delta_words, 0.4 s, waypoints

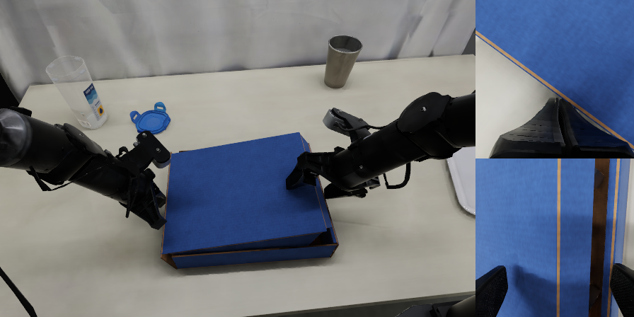R 126 451 297, -51 84 16, 86 51 8, 83. L -158 490 294, 30 92 24, 62 0 -79, 0. Camera 548, -1 78 63, 100 2 0

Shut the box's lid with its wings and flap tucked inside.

R right 12 down 2 near 5 tipnear 1 tipright 1 open 1 L right 0 tipaway 0
